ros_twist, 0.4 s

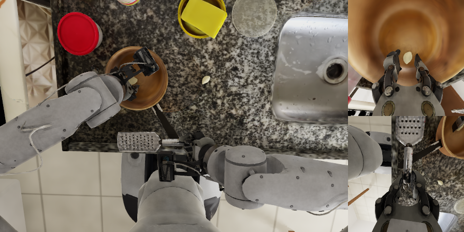R 231 -21 127, -10 41 -91, 99 10 -7, 20. L 389 151 25, 7 -16 -98, -82 -57 4, 35. Camera 472 24 767, -25 -1 -97, 4 -100 0

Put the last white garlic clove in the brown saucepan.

right_twist: {linear: {x: 0.000, y: 0.000, z: 0.000}, angular: {x: 0.00, y: 0.00, z: 0.00}}
right_gripper: {position: 0.000}
left_twist: {linear: {x: 0.005, y: -0.039, z: 0.080}, angular: {x: 0.00, y: 0.00, z: 0.00}}
left_gripper: {position: 0.038}
